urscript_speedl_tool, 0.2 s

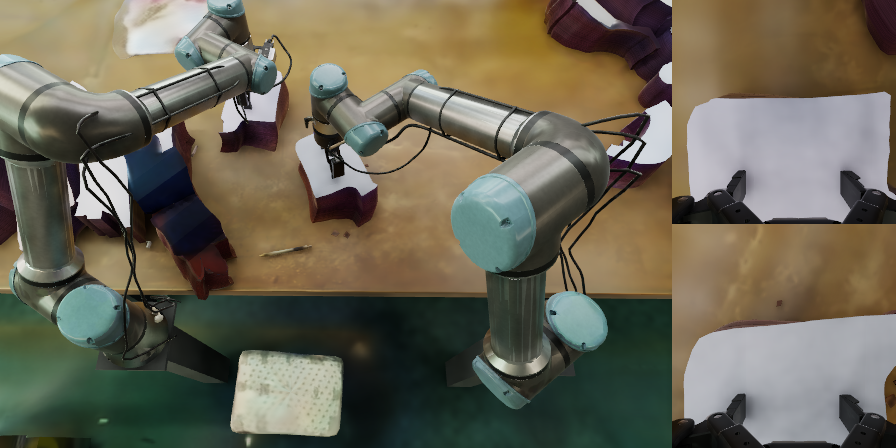R -26 995 627, -1 100 1, 31 2 -95, 88. L -248 995 849, 0 100 2, -12 2 -99, 88. Camera 1095, -1 91 41, 100 1 0

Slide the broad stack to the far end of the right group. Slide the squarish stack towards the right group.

speedl(in_tool([0.054, -0.005, 0.000, 0.00, 0.00, 0.05]), a=5) # right
rq_move(1) # right
speedl(in_tool([0.034, 0.008, 0.000, 0.00, 0.00, 0.00]), a=5) # left
rq_move(0) # left
